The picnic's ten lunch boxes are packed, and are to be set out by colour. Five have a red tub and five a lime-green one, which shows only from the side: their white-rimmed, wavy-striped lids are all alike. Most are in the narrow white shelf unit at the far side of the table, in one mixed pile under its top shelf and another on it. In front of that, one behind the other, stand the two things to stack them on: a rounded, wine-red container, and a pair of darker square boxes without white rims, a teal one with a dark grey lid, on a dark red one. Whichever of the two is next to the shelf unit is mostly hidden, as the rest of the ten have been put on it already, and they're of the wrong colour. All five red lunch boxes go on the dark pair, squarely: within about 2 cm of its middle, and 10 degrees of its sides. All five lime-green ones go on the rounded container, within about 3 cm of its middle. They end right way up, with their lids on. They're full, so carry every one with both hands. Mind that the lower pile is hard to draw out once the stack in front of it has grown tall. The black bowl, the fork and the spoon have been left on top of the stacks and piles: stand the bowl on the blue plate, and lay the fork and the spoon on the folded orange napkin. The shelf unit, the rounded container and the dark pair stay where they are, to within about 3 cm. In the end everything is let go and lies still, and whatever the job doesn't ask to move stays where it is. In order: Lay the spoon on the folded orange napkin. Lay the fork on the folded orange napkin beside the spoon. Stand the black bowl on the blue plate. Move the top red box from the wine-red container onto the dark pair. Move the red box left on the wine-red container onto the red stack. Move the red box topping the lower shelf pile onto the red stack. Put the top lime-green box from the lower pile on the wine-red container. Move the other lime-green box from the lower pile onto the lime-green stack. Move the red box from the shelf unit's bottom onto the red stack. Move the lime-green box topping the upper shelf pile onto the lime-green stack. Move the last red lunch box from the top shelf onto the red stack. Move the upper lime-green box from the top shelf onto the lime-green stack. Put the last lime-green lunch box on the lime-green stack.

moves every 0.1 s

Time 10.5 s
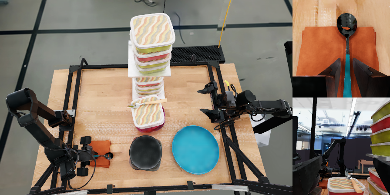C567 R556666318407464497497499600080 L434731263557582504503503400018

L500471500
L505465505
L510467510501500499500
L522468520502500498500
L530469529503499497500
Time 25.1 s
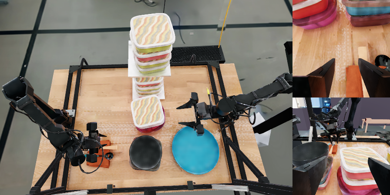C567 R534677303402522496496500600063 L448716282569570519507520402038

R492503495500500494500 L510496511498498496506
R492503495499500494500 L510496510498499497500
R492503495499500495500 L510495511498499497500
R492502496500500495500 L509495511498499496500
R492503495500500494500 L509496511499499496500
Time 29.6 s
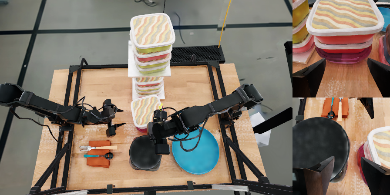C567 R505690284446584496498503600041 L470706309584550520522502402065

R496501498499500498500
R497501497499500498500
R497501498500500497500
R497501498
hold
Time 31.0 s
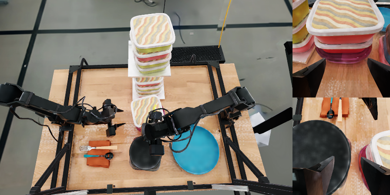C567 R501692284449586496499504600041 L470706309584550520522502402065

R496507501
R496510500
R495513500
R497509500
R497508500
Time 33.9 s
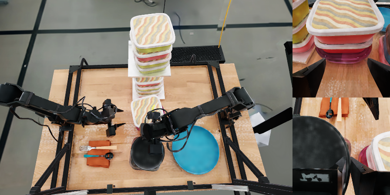C567 R500695284450586496498504600006 L470706309584550520522502402065

R515500502
R513500501
R514501501
R514499501499500501496
R515499502
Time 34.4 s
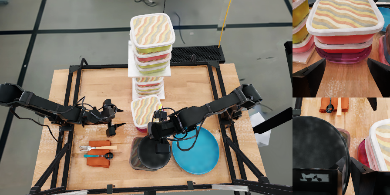C567 R507694285449586495498504600006 L470706309584550520522502402065

R515500502
R515501502
R515500501
R515500501
R510499502
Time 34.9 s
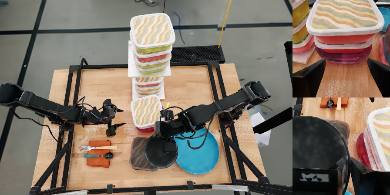C567 R514694286449586495498505600006 L470706309584550520522502402065

R510501501
R512500501
R515500501499501501496
R515500501
R515501501
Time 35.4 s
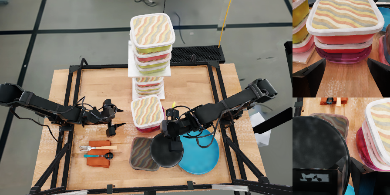C567 R521694287448585494499506600006 L470706309584550520522502402065

R515500502
R515501502
R510500501
R510501501
R512502501
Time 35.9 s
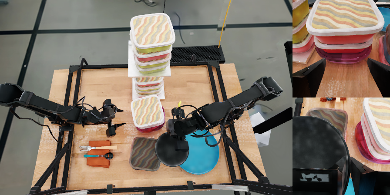C567 R527694288448585494499506600006 L470706309584550520522502402065

R515503501
R515504501500500501496
R515503502
R515503502
R515503501
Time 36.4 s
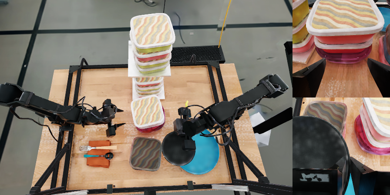C567 R534695289447584494498506600006 L470706309584550520522502402065

R510502500
R509503501
R511505501
R514506502
R514505501
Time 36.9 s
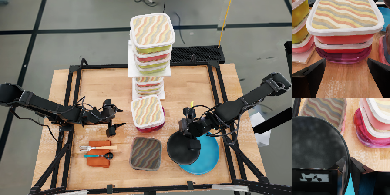C567 R540697289447584495498506600006 L470706309584550520522502402065

R514505501
R514506501499500501496
R513506501
R509504501
R509505501
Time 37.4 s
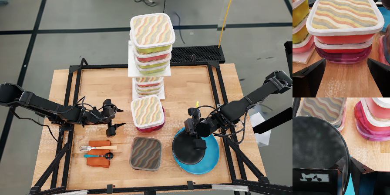C567 R546699290446584493498506600006 L470706309584550520522502402065

R511506501
R513509501
R513507501
R513508501
R513507501
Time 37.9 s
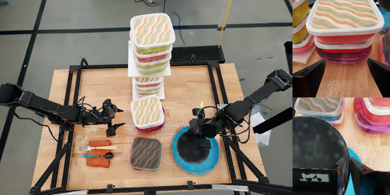C567 R553703290446584494498506600006 L470706309584550520522502402065

R513508501
R509505501
R509506501
R510508501
R512510501
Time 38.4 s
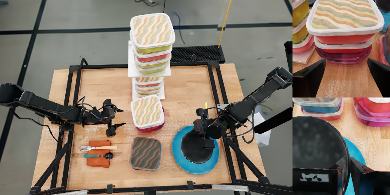C567 R557706291446584494498506600006 L470706309584550520522502402065

R512509501
R512509501
R512509500
R512508500
R508505501
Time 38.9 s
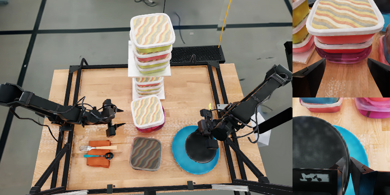C567 R564710291445584494498506600006 L470706309584550520522502402065

R505507501
R505509500
R506510501500500501496
R505509501
R504509501
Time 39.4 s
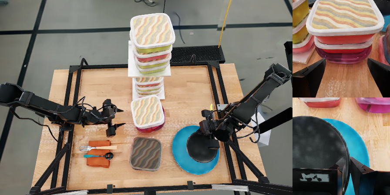C567 R566714292445583494498506600006 L470706309584550520522502402065

R504508500
R503506500
R502506500
R500506500
R500505500
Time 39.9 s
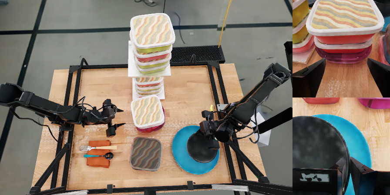C567 R567717292444583494498506600006 L470706309584550520522502402065

R500505500
R500506501
R500505500
R500505501
R500505500
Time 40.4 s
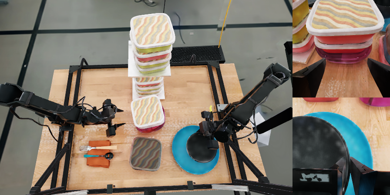C567 R567719292444583494498506600006 L470706309584550520522502402065

R500505501
R500505500
R500505500
R500506500
R500505500
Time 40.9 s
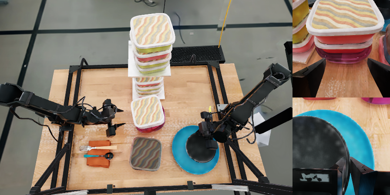C567 R567722292444583494498506600006 L470706309584550520522502402065

R501504501
R501501500
hold
hold
hold
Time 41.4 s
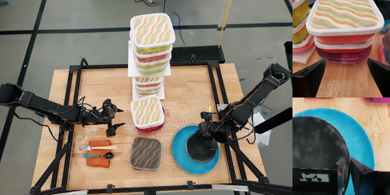C567 R568722292445583494498506600006 L470706309584550520522502402065

hold
R499502501
R499504500
R500504500500500500530
R501502500500500500530
R501501501500500499523
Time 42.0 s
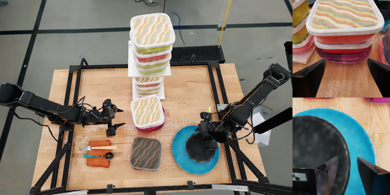C567 R567723292444583494498507600032 L470706309584550520522502402065

R501501501500500500505
hold
hold
hold
R500487500
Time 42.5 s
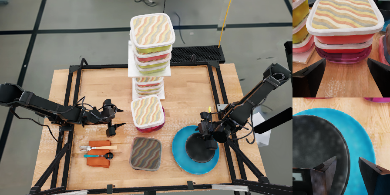C567 R567722292444583493498507600034 L470706309584550520522502402065

R500474500
R497470502
R496475505500499501500
R493484508501498503500
R491491509501498504500
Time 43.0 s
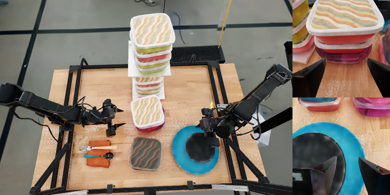C567 R565711294442581493497507600034 L470706309584550520521502402065

R490495510501499504500
R491495510500499504500
R491495510500499504500
R494497507
R493498507501498502492
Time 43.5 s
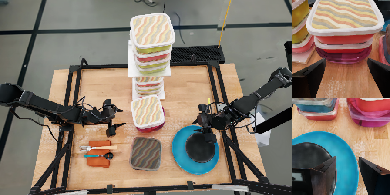C567 R560709298437578492495506600033 L470706309584550520522502402065

R491498509501498503492
R490499511501498504495
R490499510500498504500
R490498510500498504500
R490498510501498504500
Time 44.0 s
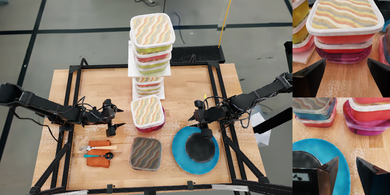C567 R555708303433573490492506599027 L470706309584550520521502402065

R490499511501499504500
R494499506
R494499506500499503495
R492499508500498503495
R490499511501498504500
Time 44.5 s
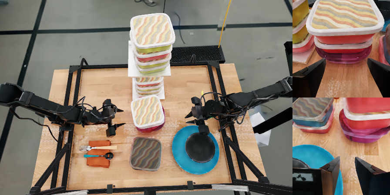C567 R551707307428569489490506599023 L470706309584550520521502402065

R490498510501498504500
R490499510501499504500
R490499511500499504500
R490499510500498504500
R494501506
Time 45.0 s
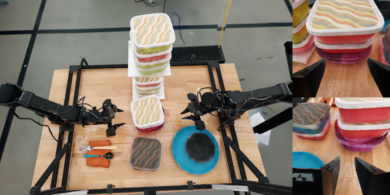C567 R546706312424564487487505599023 L470706309584550520521502402065

R494500505500499502495
R492500508501499503495
R490499511501499504500
R490499509501498504500
R492499508500498503500
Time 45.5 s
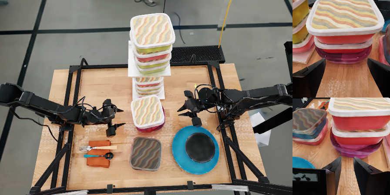C567 R541705316420559486485504599018 L470706309584550520521502402065

R492499507500498503500
R493499507
R494499507500499503500
R495499506
R495500505500499502500
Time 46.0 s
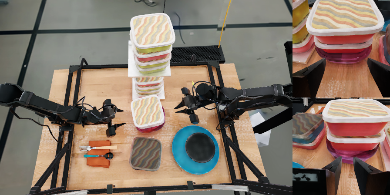C567 R538705319418555484483504599018 L470706309584550520521502402065

R495500504
R496500504500499502500
R496499504
R497500503501499501500
R497499502
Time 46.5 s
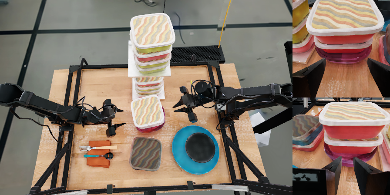C567 R536705321417553483482503598018 L470706309584550520521502402065

R496500504500500501500
R496500504500500502500
R497500503
R498500503500499501500
R497500502
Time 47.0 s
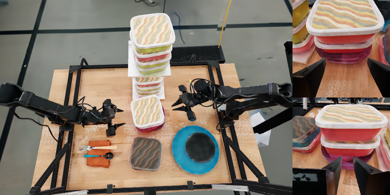C567 R534704322416551483482502598018 L470706309584550520521502402065

R496500502500499501500
R496500503
R497500503500499502500
R499500502
hold
